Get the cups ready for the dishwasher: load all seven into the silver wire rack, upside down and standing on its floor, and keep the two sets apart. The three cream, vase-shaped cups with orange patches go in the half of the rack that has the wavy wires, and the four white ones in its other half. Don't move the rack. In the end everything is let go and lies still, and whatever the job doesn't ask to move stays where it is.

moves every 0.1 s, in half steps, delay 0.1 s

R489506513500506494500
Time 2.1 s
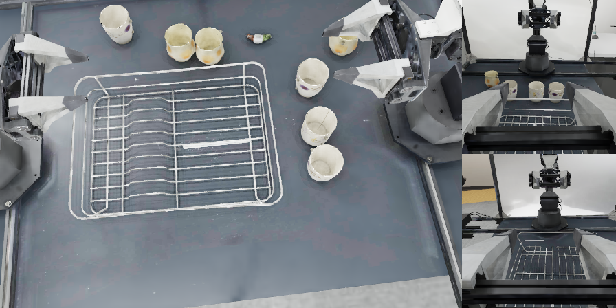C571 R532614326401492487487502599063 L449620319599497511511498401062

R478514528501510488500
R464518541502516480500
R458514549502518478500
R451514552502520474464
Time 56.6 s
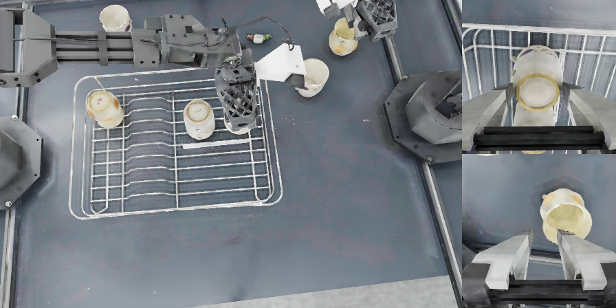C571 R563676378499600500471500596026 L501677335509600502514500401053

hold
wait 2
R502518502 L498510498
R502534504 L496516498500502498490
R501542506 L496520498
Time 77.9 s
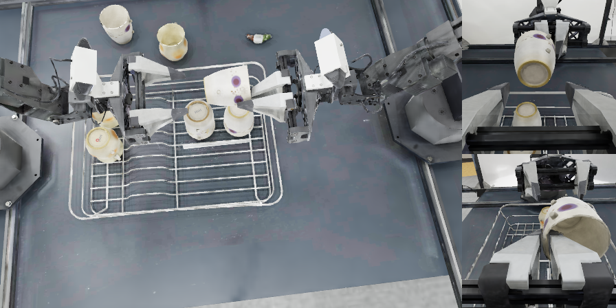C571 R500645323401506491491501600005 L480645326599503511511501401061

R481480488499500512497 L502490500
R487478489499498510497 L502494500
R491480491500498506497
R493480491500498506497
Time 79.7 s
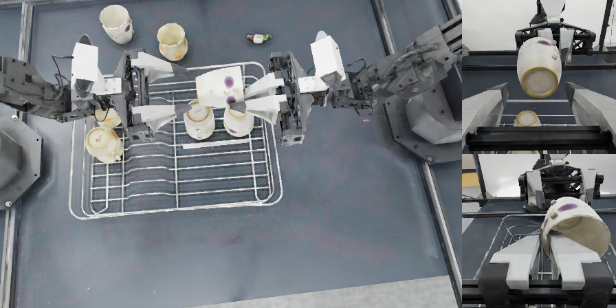C571 R497642321400501490490501600005 L483643327599499511511501401061

L532504499500502498500
L530504499
L522504498
L514506497
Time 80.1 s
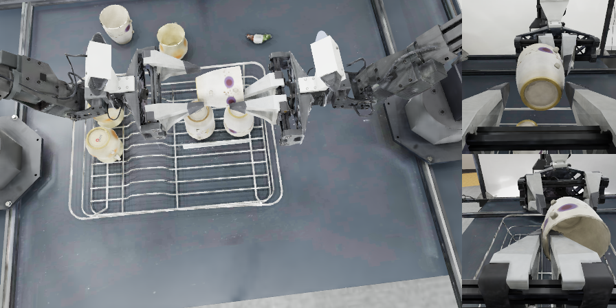C571 R497642321400501490490501600005 L488643328599498511511501401061

L508508495
L504508494
L504506494
L502508494
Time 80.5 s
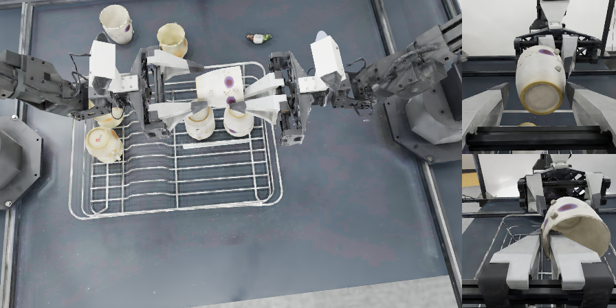C571 R497642321400501490490501600005 L488643328599497511511501401061

L502508494500500502460
L502506496500500502460
L500506500500500502460
L500504500500500500460
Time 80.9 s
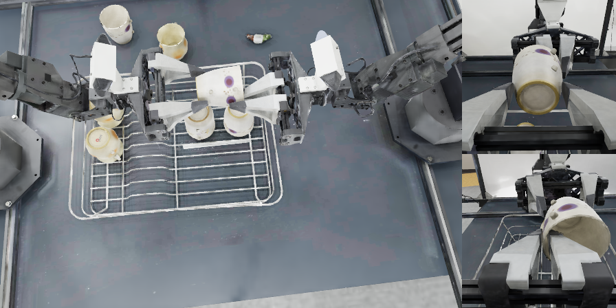C571 R497642322400501491491501600005 L489643327599498510510501401053

L500506500500500500460
R500500498500500500514 L500504500
R500500500500500500514 L500506500
R500500500500500500510 L500504500
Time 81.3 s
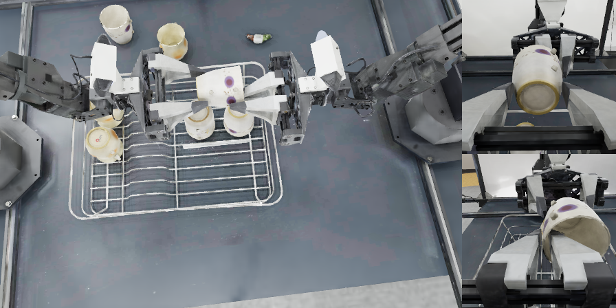C571 R497642322400501491491501600016 L489643327599498510510501401053

hold
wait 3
R518500503500500500509 L484500495500500504490
R536500507500500500509 L469500491500500506490
R548504530500506494505 L459498481499502518490
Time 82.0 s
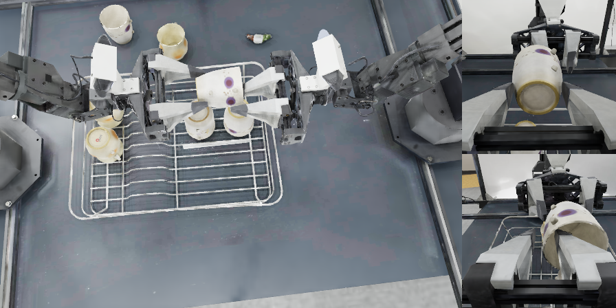C571 R499641322400500491491501600025 L487644327599500510510501401053

R552506552501510486500 L460494471498504526490
R522508572500516478500 L471494463497506534490
R493512584498520472500 L481496460497508536490
R480514569498518474500 L491496465498506530490
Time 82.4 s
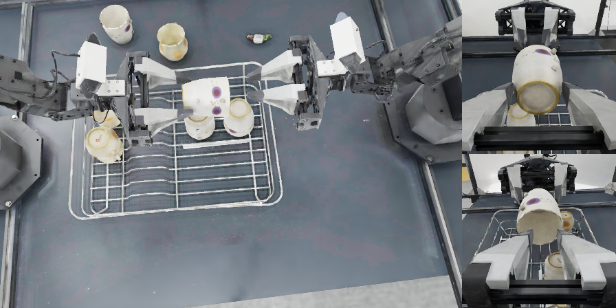C571 R504641331401510498498501600026 L482644322598519507507501400053

R465504563498516474500 L501488466498506528490
R453500562496514472500 L507486466499506530490
R455498558498514476500 L508484473500506526490
R453502560496514474500 L510490471498506528490
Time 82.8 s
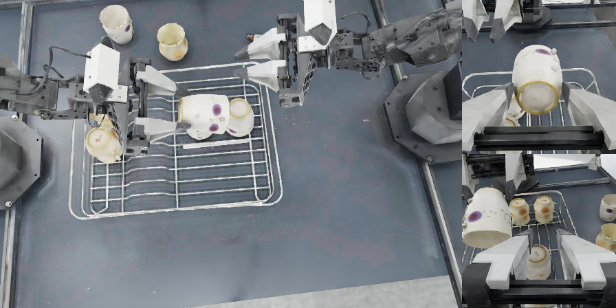C571 R497641342403525506507502600026 L482644316593537504504502400053

R445502558497512470500 L510496471498506530490
R454504548496510474500 L510498475498504526490
R451502552496510472500 L510508479500504528490
R445502554495508467500 L509518483499502534490
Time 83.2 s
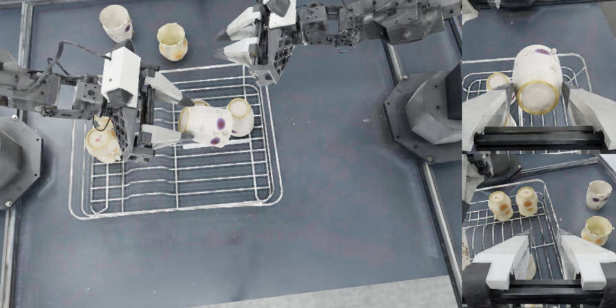C571 R489641349409541510512503599026 L483645312585552501501501400053

R454502548496508474500 L507516485500502528490
R454504550496508474500 L505518486499502530490
R447508554495508469500 L505522488499500534490
R456506545496508474500 L505518490500500528490
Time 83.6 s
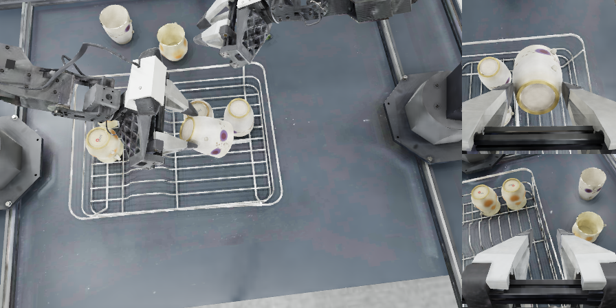C571 R480642357419557511516503599026 L483650310573569500500501400053

R456512548496508474500 L505518490500500528490
R449516552494508471500 L505522490499500532490
R458514547496506476500 L502518494500500526490
R460522549496508476500 L503518492500500528490
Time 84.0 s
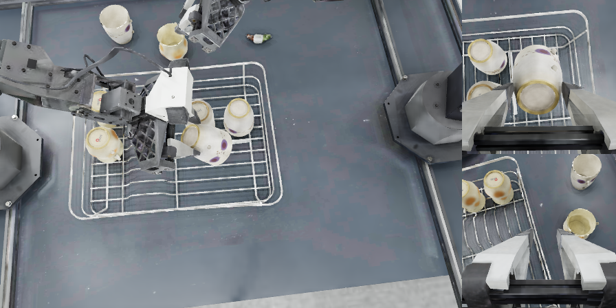C571 R473646364430571512520503598026 L483655309559581500500501400053

R456530550494508471500 L502520494499498532490
R462526543494506475500 L502516494500498528490
R468536542494506475500 L500518494500498528490
R467546539496506476500 L502518494500498528490
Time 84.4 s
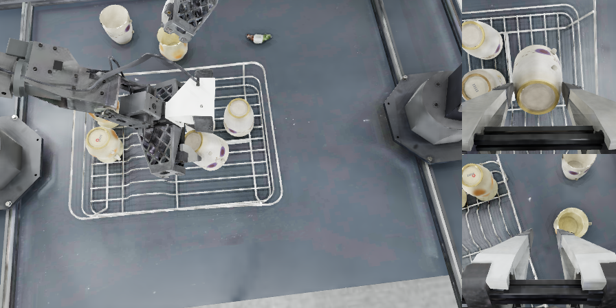C571 R466652370443581512523502597026 L483660308543590501501501400053

R469548538496506476500 L502520494500498528490
R477554532496506478500 L500520494500498528490
R482560527496506478500 L500522496499498530490
R486558525496506480500 L500520494500498528490
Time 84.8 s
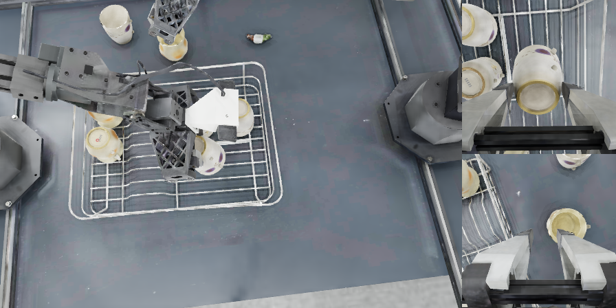C571 R461665375457590510525501597026 L483666308526597501501501400053

R491554517497504486500 L498522496499498530490
R495544516499504492500 L498524496500498528490
R497532514 L498522496500498526490
R497518512 L500510498499498518490
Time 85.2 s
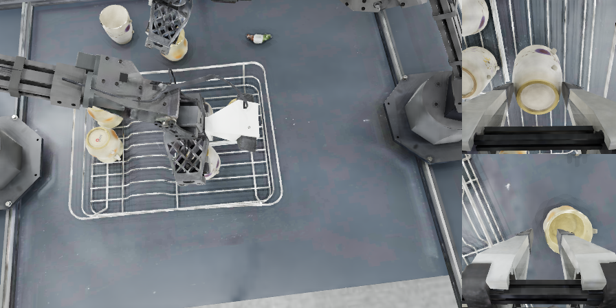C571 R460676376465593509526500597026 L483672307508600501502501400053

R497500512 L500508498499498510490
R499494510 L500508498500500506490
R501492510 L500510500500500506490
R501490510 L500508500
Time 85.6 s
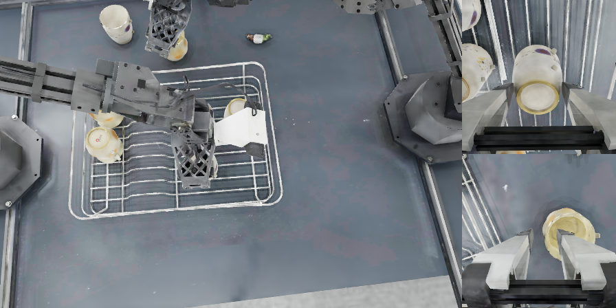C571 R459677376465593509526500597026 L482675307502600500502500400053

R501488510 L502504500502498504490
R501488510 L502506500
R501488508 L502504500500498504490
R500490504 L502500500
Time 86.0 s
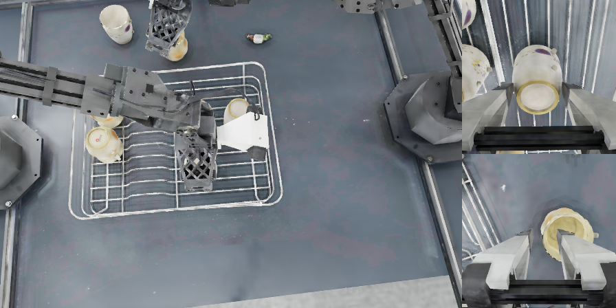C571 R460677377465593509527500596026 L482679307499600501503501400053

R500490500 L500494500
R500490500 L500490502
R500490498 L500490502
R500490500 L500490502
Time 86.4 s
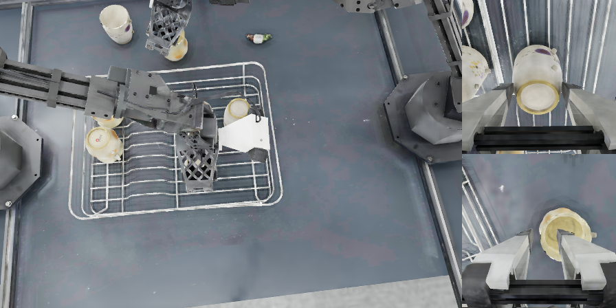C571 R460677377465593510527500596026 L482679307499600500503500400053

R500494498 L500490502
L500490502
L502490500
L502490500
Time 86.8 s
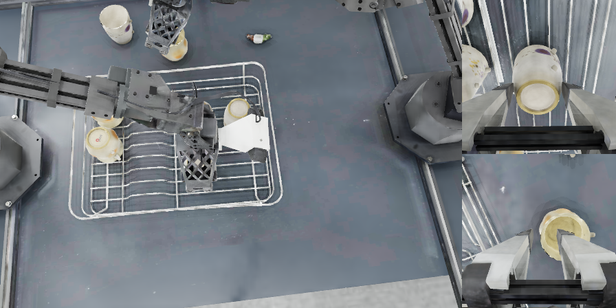C571 R460676377464593510527500596026 L482679307498600500503500400053

L502492500
L502494500
L502494500
L502494500
L502494498
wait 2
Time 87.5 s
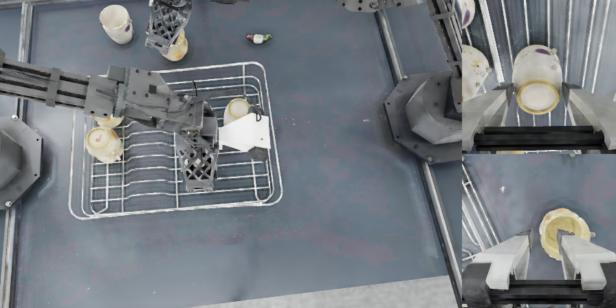C571 R460676377464593510527500596026 L483678307499600500503500400053

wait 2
R500514500 L502506498500502498490
R500530498 L502514498500502496490
R500540496 L502516496
R500548498500502502500 L496520496
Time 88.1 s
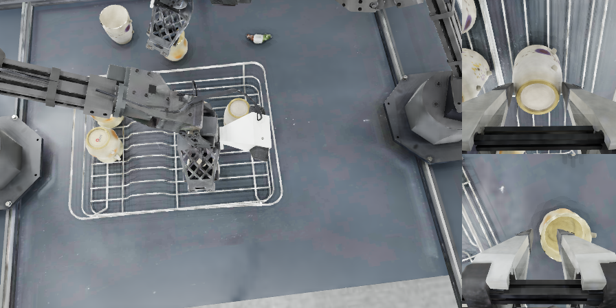C571 R460678377463592510527500596026 L484678307502600500503500400053

R502548498 L492520497
R502546498 L492520497
R502542498 L490518497
R502538498 L490518497
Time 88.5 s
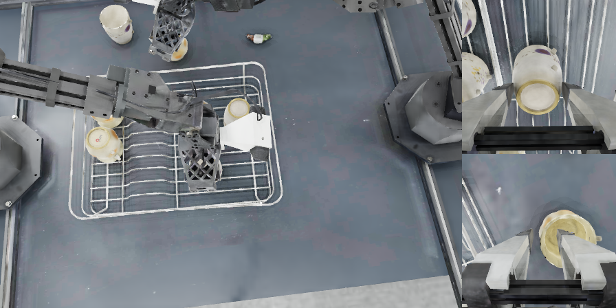C571 R460682377461592511528501596026 L485679307503600500503500400053

R502532498 L488518497
R502526498 L488518497
R504526498 L490518497
R504524498 L492516497
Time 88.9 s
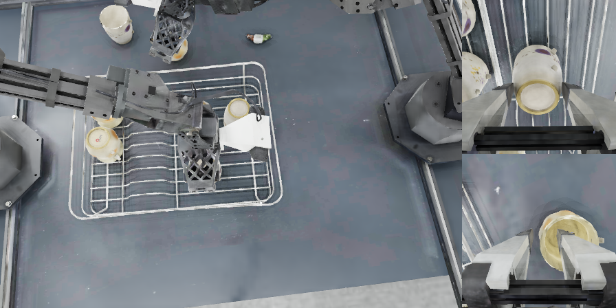C571 R460683377462592511528501596026 L484679307503600500503500400053

R504524498 L494512498
R502516498 L496510500
R502510498498500498475 L498506500500500500514
R500504498500500498475 L498504500500500500510
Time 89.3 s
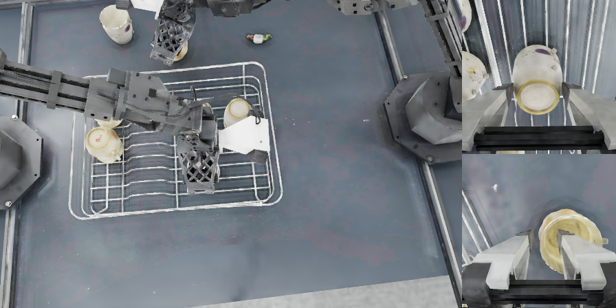C571 R460686377463592510528501596013 L484680306502600500503500400053

R500500500500498500488 L498504500500500500509
R498500500500498500495
R500500500500500500495
R500500500500500500495
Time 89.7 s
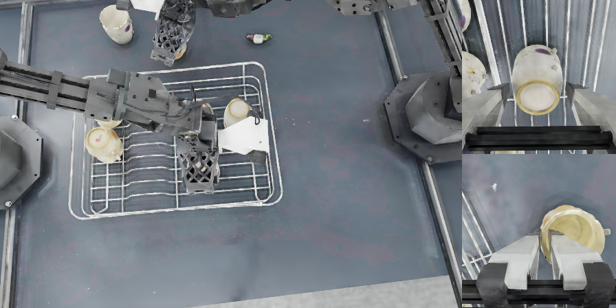C571 R460686377463592510528501596007 L483681306502600500503500400061

hold
R500480498 L500480500
R500458498 L500456500
R500426496 L504432502501500488500
R498394496 L510410503500502474500
R497370492505498516495 L510414501499502466500
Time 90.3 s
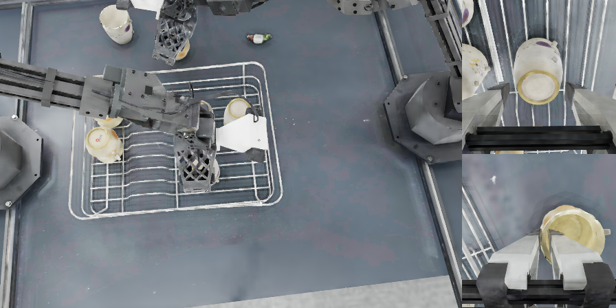C571 R462682377468594509528501596007 L483674307505600501502501400061

R497366488506496527495 L504432500499500466500
R501376482507496531495 L502444502499502466500
R501416484504496520495 L502460502500500476500
R508422477506496523495 L502460502500500474500
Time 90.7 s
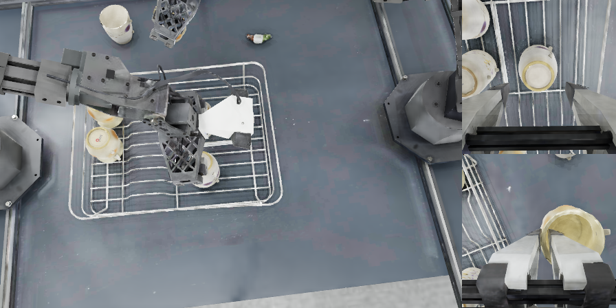C571 R463665376456589511527501596007 L483665307522597500502500400061

R516420473508494529495 L500458504501502470500
R516412471507494533495 L502454504499502468500
R521410466507494537495 L502452504499500464500
R529416460507494539495 L500450506499500460500
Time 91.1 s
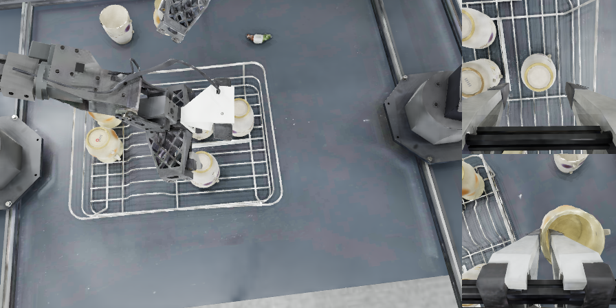C571 R466654372443581513525502597007 L483660307538592500501500400061

R523430464507494533495 L499458508499500468500
R528436458507492535495 L499458510501500466500
R536442453509492539495 L499456510501500462500
R527450460507494531495 L501462510501500468500
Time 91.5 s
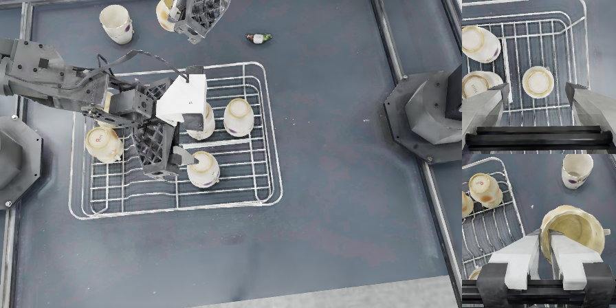C571 R472645366428567514522503598007 L483653307557582499499500400061

R532454454505492533495 L499462512499498466500
R542462449505492537495 L495460518499498462500
R531468460505494531495 L499466516501498470500
R534472457505492533495 L495468518501496468500
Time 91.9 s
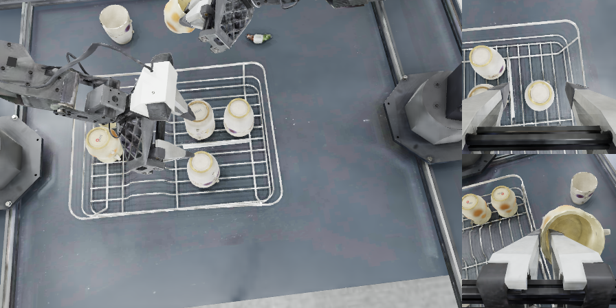C571 R478638359416552513517503598007 L482648308571570499499500400061

R543478447505490535495 L492466519501496462500
R534482459504492528495 L495470518501498470500
R536484453503492530495 L492472521501496468500
R545488448505490535495 L486474525499494464500
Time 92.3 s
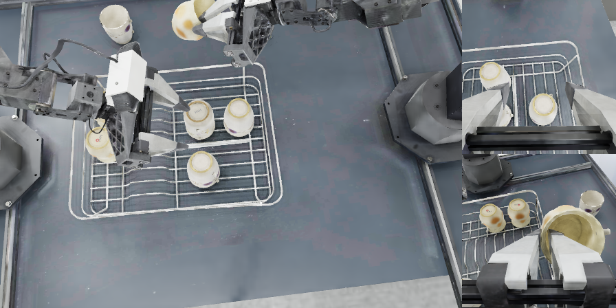C571 R484636352408537511513503599007 L480643310583556500499500400061

R534490457504492526495 L490476521501496470500
R536490453504490528495 L488482525501494470500
R545494448503490532495 L482486529501494466500
R536492453502490528495 L486488527501494470500
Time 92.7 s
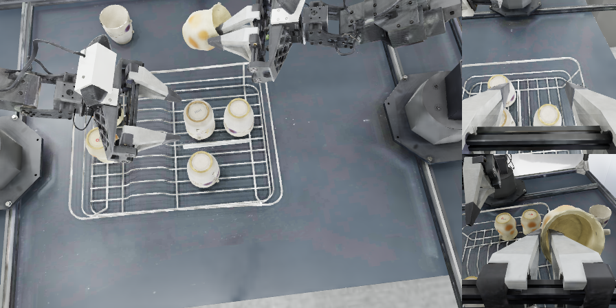C571 R491634345402519508508502600007 L477640313592538501501500400061

R537492447502488526495 L485490531502492470500
R541492441501486530495 L481492533503492466500
R535496447502488526495 L483494531502492472500
R531496438500486526495 L489492537502490470500
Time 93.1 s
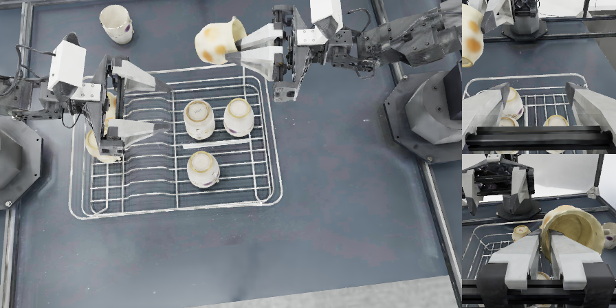C571 R497631335400501501501502600007 L474638317598521505505501400061

R528496434500484524495 L495496540502490470500
R521500438500484520495 L499498538502490472500
R498506452501488516495 L511502533502492474500
R479510464501494514495 L522502526504494476500
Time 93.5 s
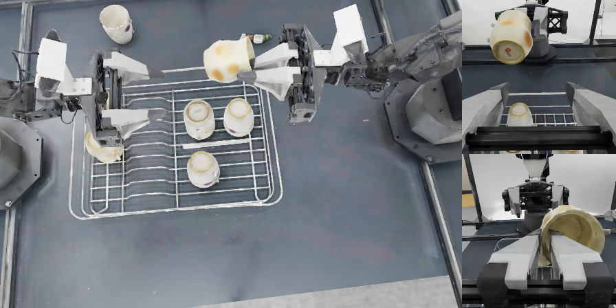C571 R501629326401487493493502600007 L473636322600503509509501400061

R472508472501496512495 L524504524504496480500
R472500472501496510495 L522504522503496482500
R479500482501496508495 L517500517501496488500
R487500489 L517496513501496488500
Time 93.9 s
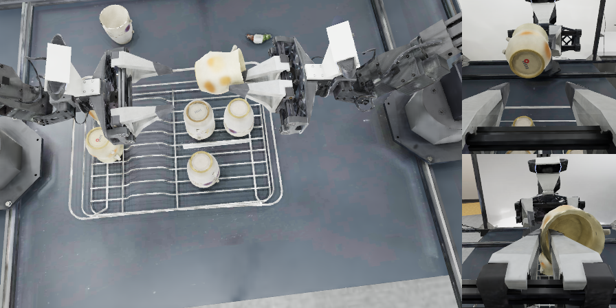C571 R497630323402482491491501600007 L476637324599492510510501400061

R493500493 L521494514501498488500
R494500496 L523496512501498488500
R494500496 L523496514501498488500
R494502496 L523496512501498488500
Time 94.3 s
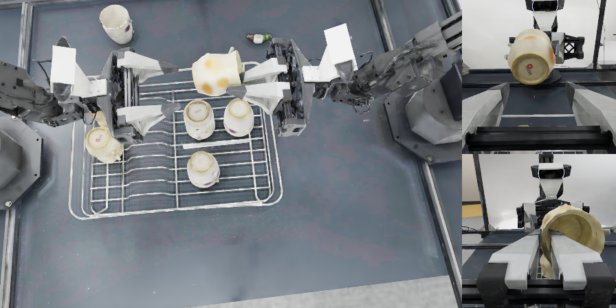C571 R496630322402481491490500600007 L479637324599486509510501400061

R496500496 L521496514501498488500
L513496513501498492500
L509496511
L505498510
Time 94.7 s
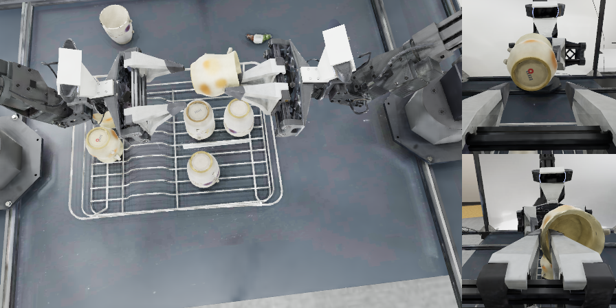C571 R496630322402481491490500600007 L481637325598482509509501400061

L505498510
L505498510
L505498510
L503500508
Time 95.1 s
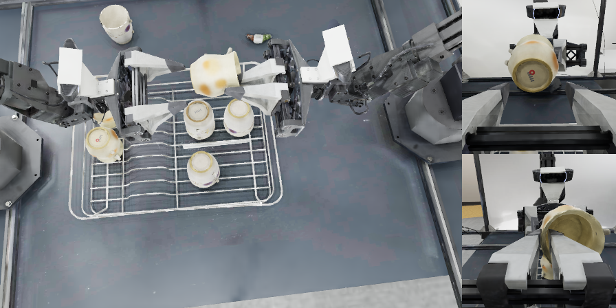C571 R496630322402481490490500600007 L481636325598482510510501401061

L504500504
hold
hold
hold
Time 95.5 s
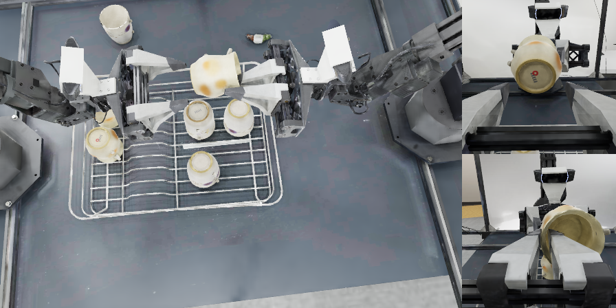C571 R496630322402481490490500600006 L482636326598481510510501401061

L506494502
L510490505500502500500
L514490505
L514492503500504502500
L512494501
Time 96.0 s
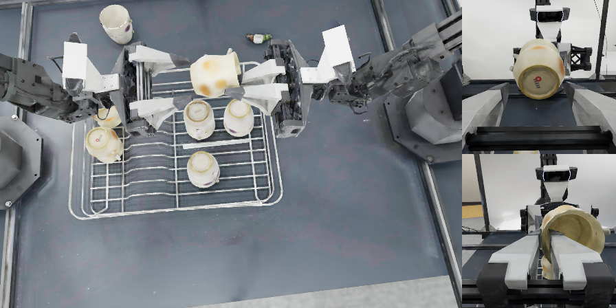C571 R496630322402481490490500600006 L484635327598481509509501400061

L514496501
L516496499
L514498499
L508500497
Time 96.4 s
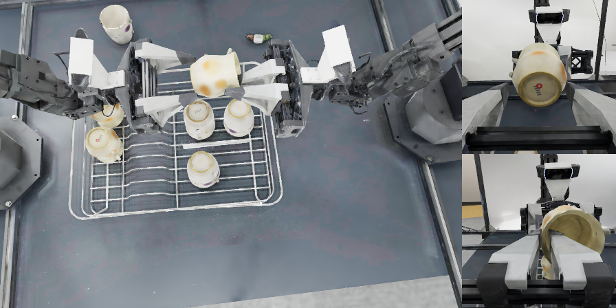C571 R496630322402481490490500600006 L486634327598481509509501400061

L502502496
L500502496
L500500496
L500500496
hold
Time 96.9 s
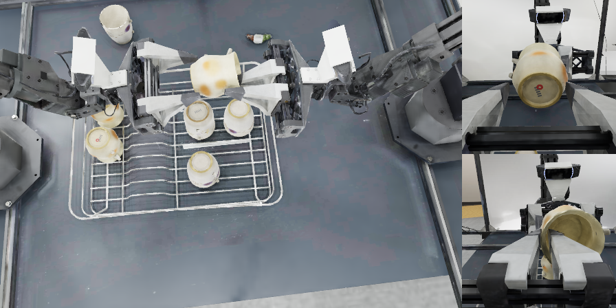C571 R496630322402481490490500600006 L486634327598482509509501400061

hold
hold
L500498498500502500460
L500498498500502500460
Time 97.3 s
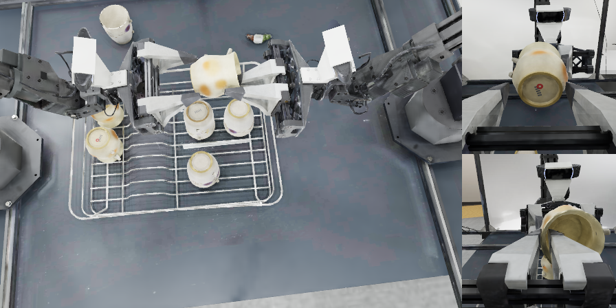C571 R496630322402481490490500600006 L486634327598482508508501400052

L500496500502502498460
L500498500500502500460
L500498500500500498460
hold
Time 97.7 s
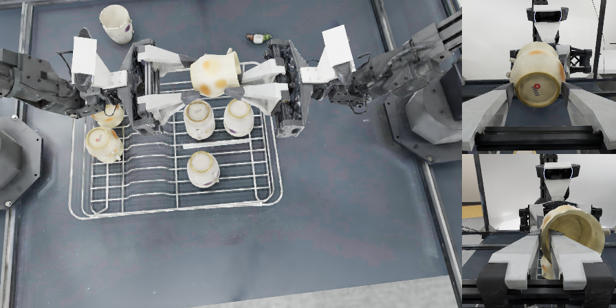C571 R496630322402481490490500600006 L486634327598482507508501400052

hold
hold
R500502500500500498514
R500502500500500498512
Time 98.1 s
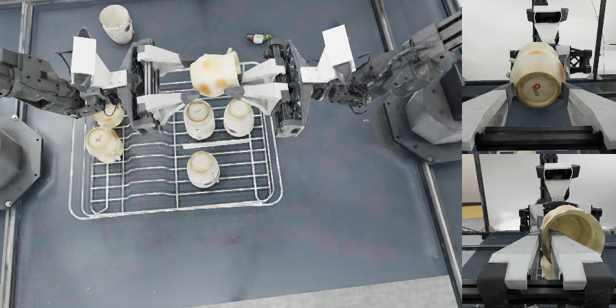C571 R496630322402481490490500600009 L486634327598482507508501400052

R500500500500500498509
hold
R502496502
hold
